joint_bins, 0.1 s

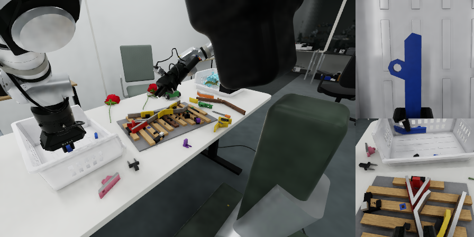R joints -58 -40 69 -69 39 -36 -13, 334 24 155, -2 88 -47, 100 0 -3, 20. L joints -20 71 -36 -80 70 34 77, 305 457 81, 28 -3 -96, 2 -100 3, 15. Camera -295 509 447, 62 -62 -48, -70 -71 0

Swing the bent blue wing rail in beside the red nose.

128 128 128 128 127 128 129 55 131 132 131 123 130 128 121 0
